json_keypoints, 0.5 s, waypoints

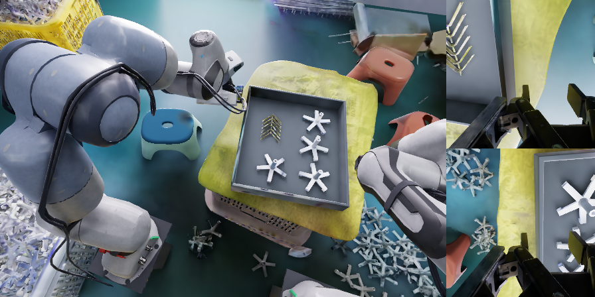R 405 -328 591, 15 0 -99, -12 99 -1, 52. L 564 175 497, 17 -19 -97, -16 96 -22, 49. Camera 6 3 1322, 40 13 -91, 35 -94 1
{"right": {"points": [386.9, -328.2, 710.0, 409.2, -363.3, 591.9, 400.5, -292.2, 590.8]}, "left": {"points": [542.9, 197.5, 613.1, 558.3, 207.9, 489.6, 569.0, 141.5, 504.6]}}

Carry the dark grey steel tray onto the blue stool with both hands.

{"right": {"points": [420.3, -321.2, 629.5, 431.8, -351.9, 509.4, 421.7, -286.7, 509.9]}, "left": {"points": [573.8, 104.8, 620.0, 594.4, 143.1, 503.0, 605.4, 75.5, 502.9]}}
